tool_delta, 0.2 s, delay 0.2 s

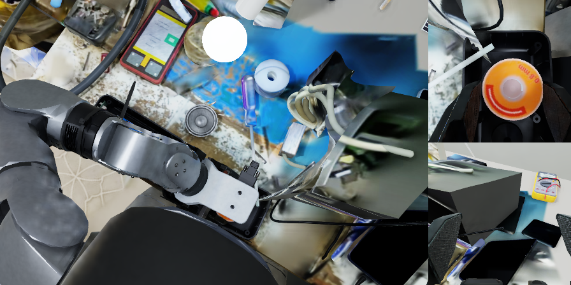R 287 534 -79, 13 26 96, 99 -3 -13, 82. L 28 693 21, 50 82 -27, -46 -1 -89, 49. Camera 734, 0 99 17, 100 0 0

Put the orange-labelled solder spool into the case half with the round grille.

L498499500500500500515
